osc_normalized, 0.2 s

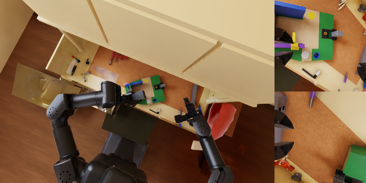R 605 -289 75, 55 18 -81, 55 66 52, 29. L 480 53 160, 28 -40 -87, -81 -58 1, 18. Camera 413 46 1126, 11 4 -99, 38 -93 0

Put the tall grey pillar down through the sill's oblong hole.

[-0.002, -0.067, -0.001, -0.096, -0.052, 0.102, 0.39, 0.000, 0.000, 0.000, 0.000, 0.000, 0.000, 0.61]
